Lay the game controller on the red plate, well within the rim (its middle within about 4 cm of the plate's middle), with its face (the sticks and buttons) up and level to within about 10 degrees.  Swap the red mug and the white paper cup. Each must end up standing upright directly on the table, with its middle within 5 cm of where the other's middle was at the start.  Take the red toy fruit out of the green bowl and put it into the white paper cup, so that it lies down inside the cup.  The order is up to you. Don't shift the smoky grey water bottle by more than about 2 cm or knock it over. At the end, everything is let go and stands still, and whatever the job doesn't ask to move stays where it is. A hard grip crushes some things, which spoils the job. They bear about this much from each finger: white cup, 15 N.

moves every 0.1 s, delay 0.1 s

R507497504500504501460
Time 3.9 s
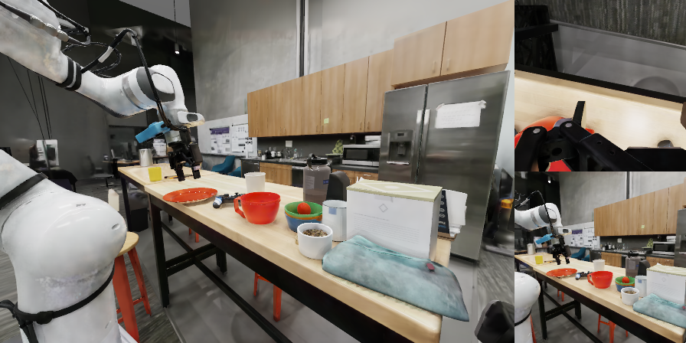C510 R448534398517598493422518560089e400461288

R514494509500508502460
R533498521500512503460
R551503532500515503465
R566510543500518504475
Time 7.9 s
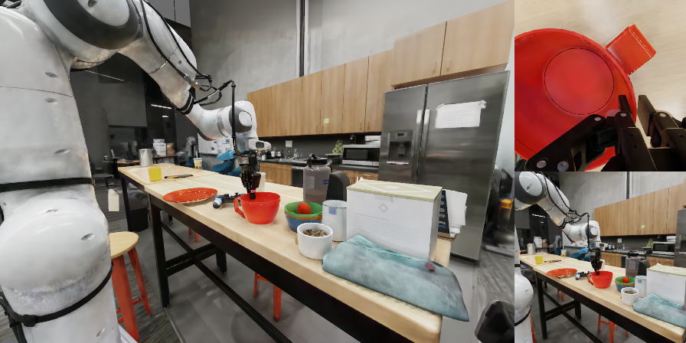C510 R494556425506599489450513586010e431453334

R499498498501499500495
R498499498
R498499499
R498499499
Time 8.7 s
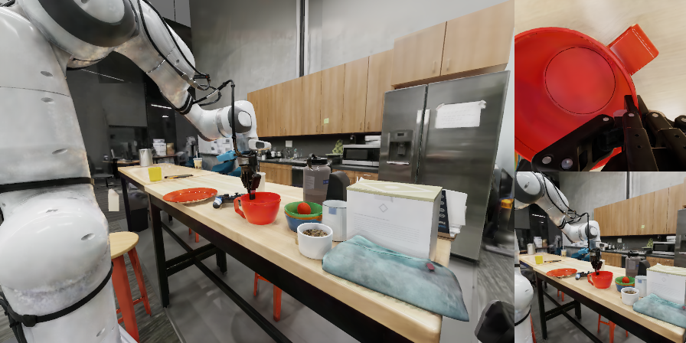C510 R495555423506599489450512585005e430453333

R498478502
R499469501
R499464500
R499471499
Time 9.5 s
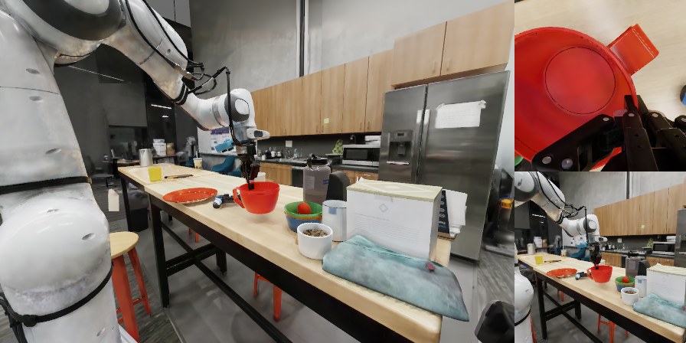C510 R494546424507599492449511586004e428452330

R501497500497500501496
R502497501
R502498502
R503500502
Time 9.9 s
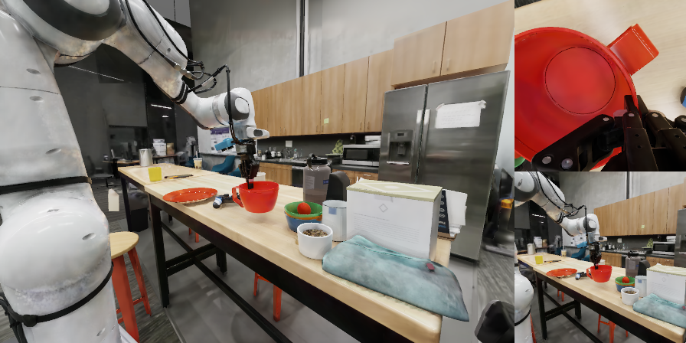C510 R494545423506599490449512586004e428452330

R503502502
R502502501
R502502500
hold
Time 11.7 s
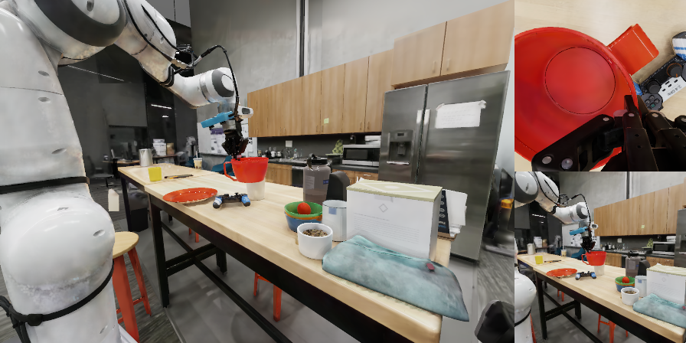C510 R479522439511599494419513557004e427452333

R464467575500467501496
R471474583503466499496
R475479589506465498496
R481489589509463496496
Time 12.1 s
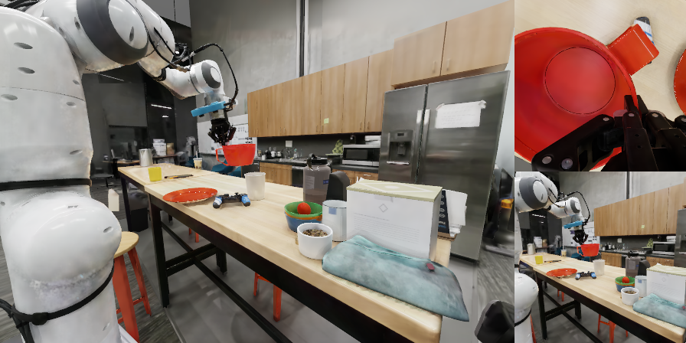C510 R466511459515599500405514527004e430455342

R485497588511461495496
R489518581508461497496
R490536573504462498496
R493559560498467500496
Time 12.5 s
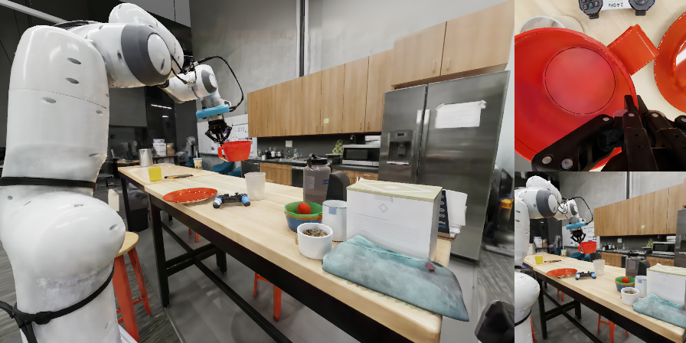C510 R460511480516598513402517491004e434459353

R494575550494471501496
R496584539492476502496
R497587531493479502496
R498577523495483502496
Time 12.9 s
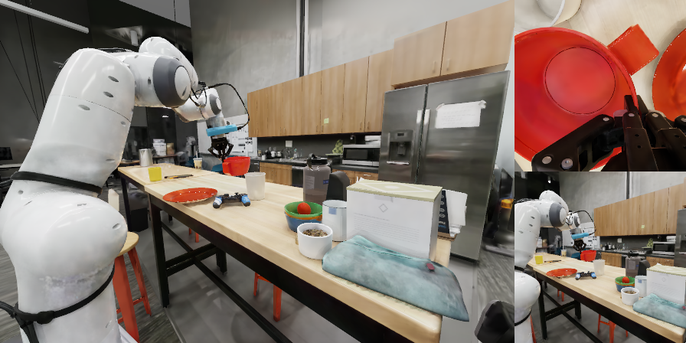C510 R458533491513599508408515463004e438467365

R498565517497486501496
R498545513500491501496
R497530510502494500496
R497515507503496500496
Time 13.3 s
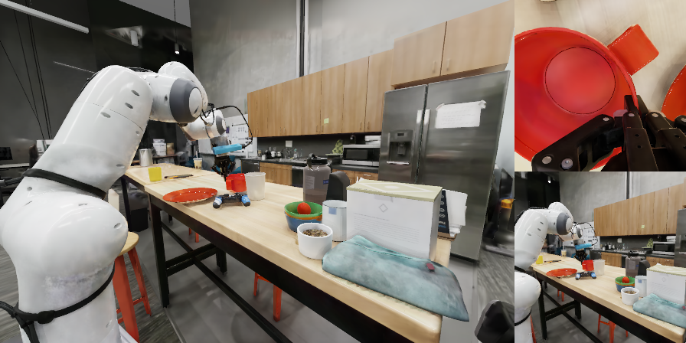C510 R458553494511599503413511452004e442474372

R497506505503497500496
R497501504503498500496
R497501504503498500496
R497501504503499500528
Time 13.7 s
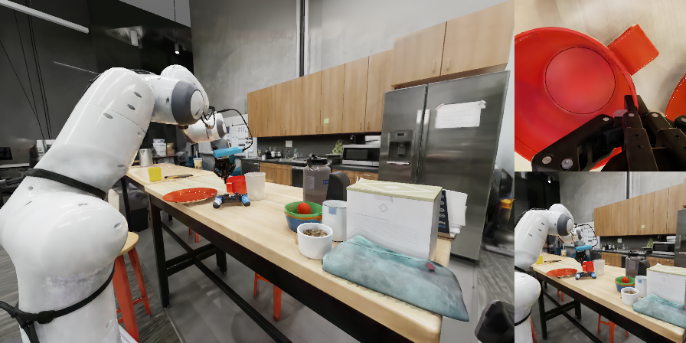C510 R458555495511599503414511450004e442474373

R497501504503499500528
R498501502502499500526
R498502500501499500516
R499501498500499500506
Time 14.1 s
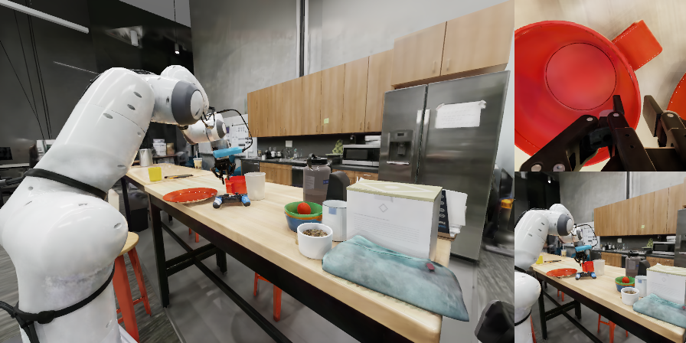C510 R457555496510599506414512450029e442474373

R499500497
R500499497
R500498498
R501498499
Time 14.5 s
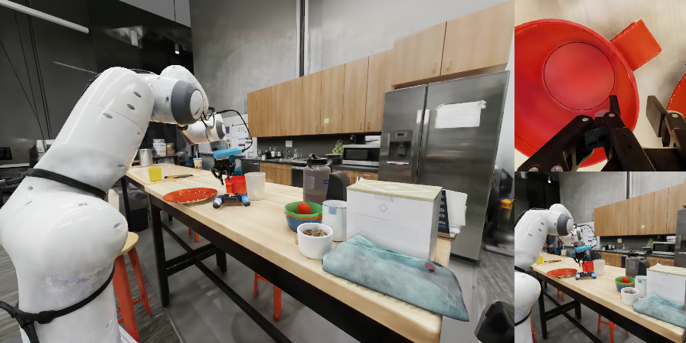C510 R457556496511599506415512449033e442474373

hold
hold
hold
hold
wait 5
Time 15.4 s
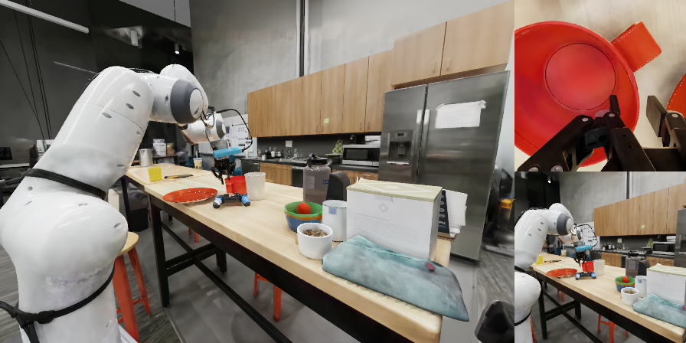C510 R457555496511599506415512449033e442474372

hold
R498491499
R497482499
R501465494
R505450489
R519443477499501502500
R531442466499501503500
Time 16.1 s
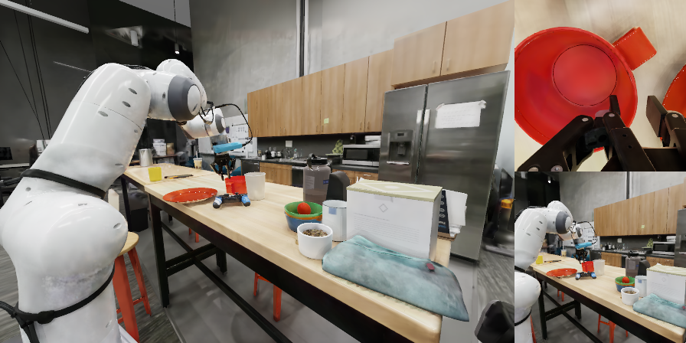C510 R459547494511599506415513449032e442472370

R545456456498500503500
R552469449498500503500
R551489447498500503500
R547503447498500503500
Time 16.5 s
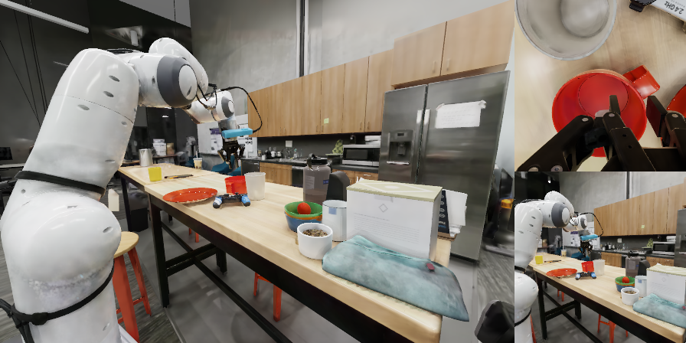C510 R473533484509599506414510450032e443466362

R534509457
R523510468
R510507483
R501503492
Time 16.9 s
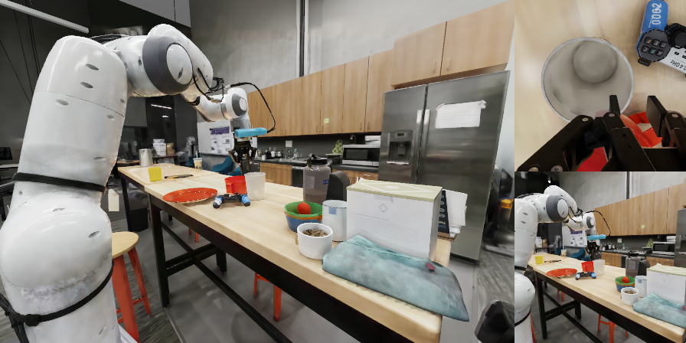C510 R486535471506600503414507450032e444462355

R497500498
R496499500
R497498501
R498499502
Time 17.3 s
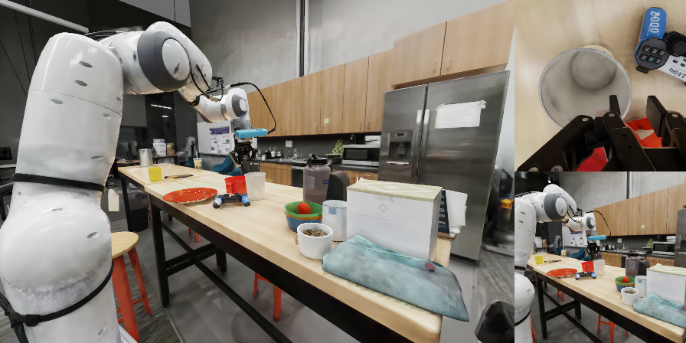C510 R486536470506600503414507449032e443461354

R498499502
R499499501
hold
hold
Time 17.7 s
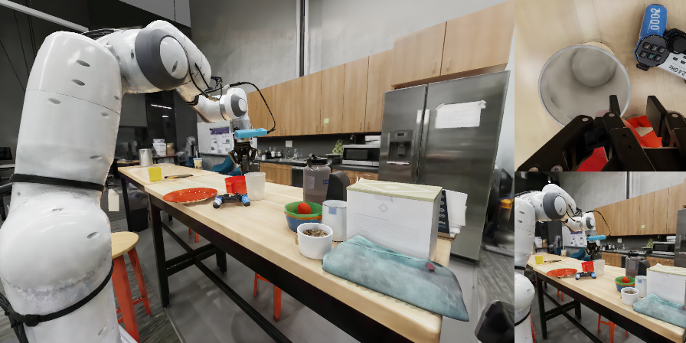C510 R485535470507600504414508449032e443461353

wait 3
R502507500
R503514499
R504523499
R504528499
R504528500
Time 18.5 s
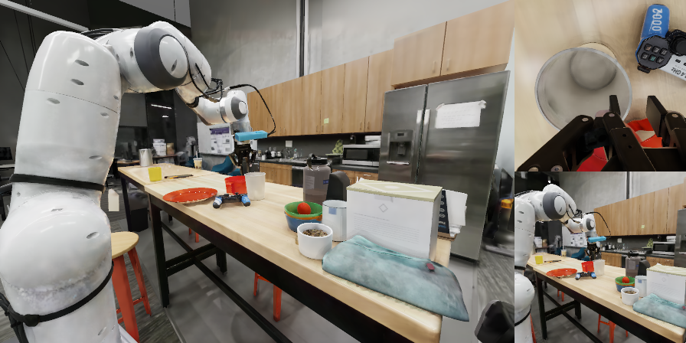C510 R486539470507600504414508449032e443461353

R503526502
R503518503
R503511504
R503506504499500500474
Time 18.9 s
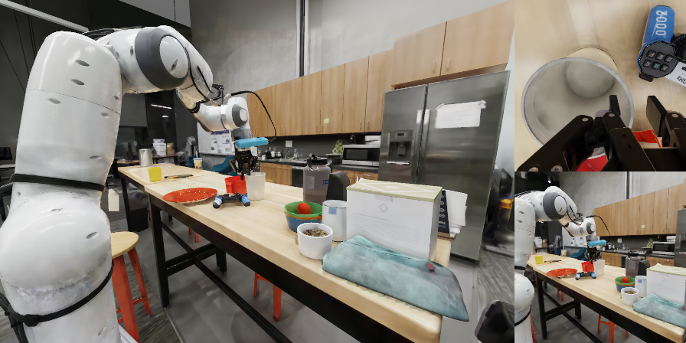C510 R486545469506600504414508449032e443461353

R503504504499500499474
R503503504499500499477
R503503504499500499488
R503503504
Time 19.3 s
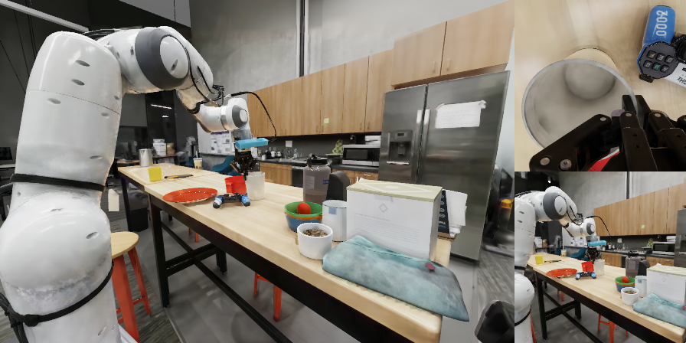C510 R486546469506600504414507449007e443461353

R503502504
R503501505
R502500505
R500499504
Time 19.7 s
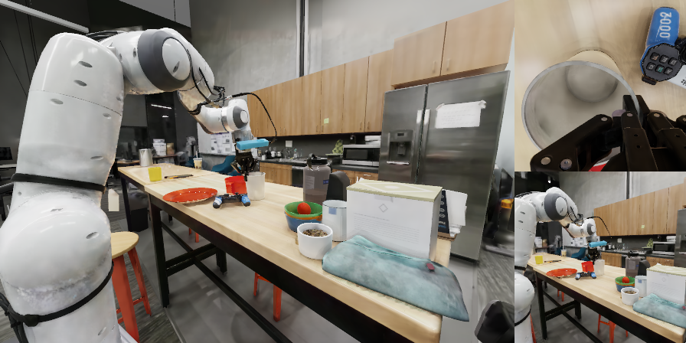C510 R487547469507600504414508449007e444462354

R499499502
R498499500
R498499499
R498499498501501498500
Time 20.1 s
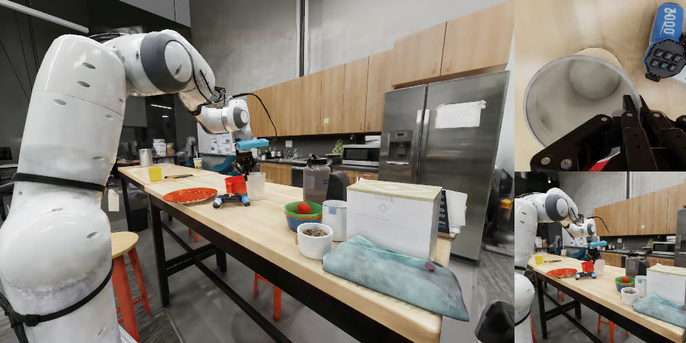C510 R487547470507600504414508449007e444462355

R498499497503500495500
R498499497506500489500
R496500495510500484500
R493501490512500479500
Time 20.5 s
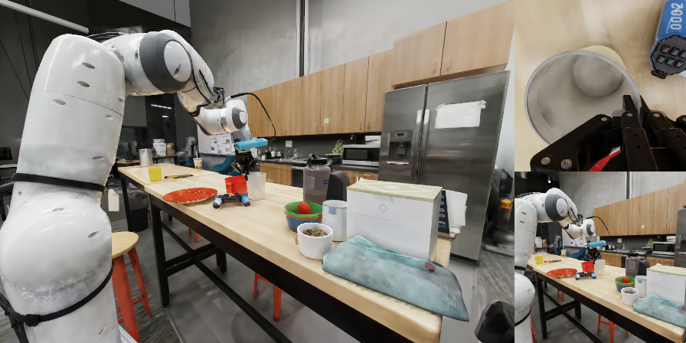C510 R487547472513599507415515450007e443462354

R491500485513500477500
R490500481512500477500
R491500479512500479500
R495497479510500483500
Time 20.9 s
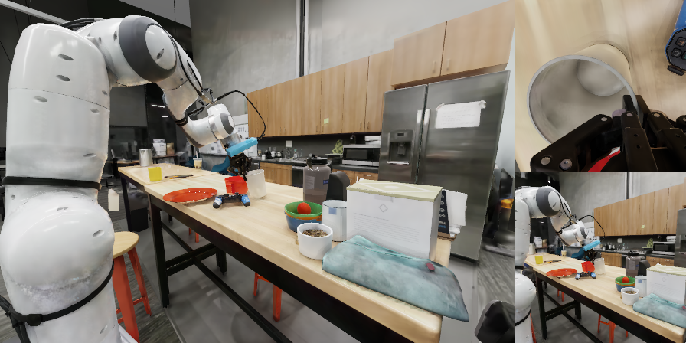C510 R486547474534592519421539453007e437458349

R498494481509500486500
R502486484506500491500
R505479487504500495500
R504473489502500498500
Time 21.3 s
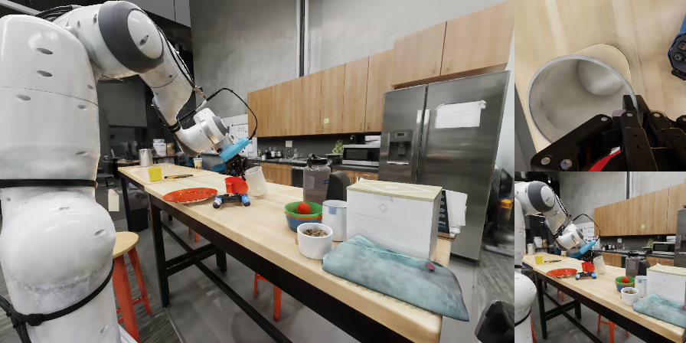C510 R485545472546585526427553457007e433456344

R503470490
R501478490
R499486490
R499494489
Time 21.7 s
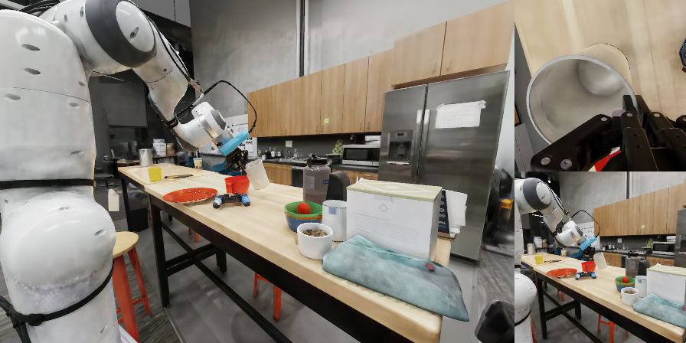C510 R486538472548583528428556459007e432455342

R499498489
R499499489
R499499489
R499499490
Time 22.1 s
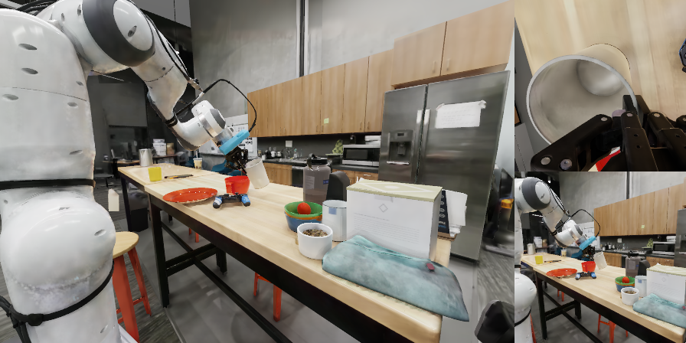C510 R487537472548583528428555459007e431455341

R498499492
R498500494
R498501496
R499502498
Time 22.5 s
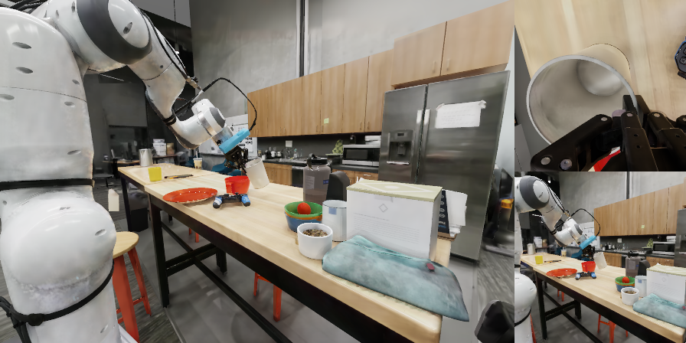C510 R486537470547584527428554457007e430454340

R500501499
R500501500
hold
hold
